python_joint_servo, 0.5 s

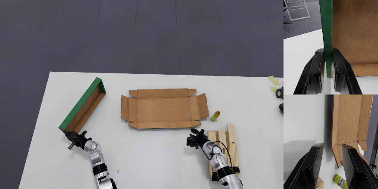R joints -23 -63 34 5 -9 -1 29, 359 -197 69, 66 35 -67, 71 1 71, 27. L joints -24 20 22 23 -17 18 43, 342 426 95, 46 85 -26, 88 -48 -1, 9. Camera 42 37 1137, 45 2 -89, 1 -100 -2
right.servo_j([-0.401, -1.097, 0.593, 0.090, -0.152, -0.022, 0.501])
right.gripper.move(0.027)
left.servo_j([-0.425, 0.341, 0.389, 0.402, -0.295, 0.312, 0.745])
left.gripper.move(0.009)

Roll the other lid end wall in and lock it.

right.servo_j([-0.403, -1.097, 0.591, 0.092, -0.156, -0.024, 0.498])
left.servo_j([-0.421, 0.340, 0.389, 0.398, -0.295, 0.304, 0.741])
left.gripper.move(0.000)
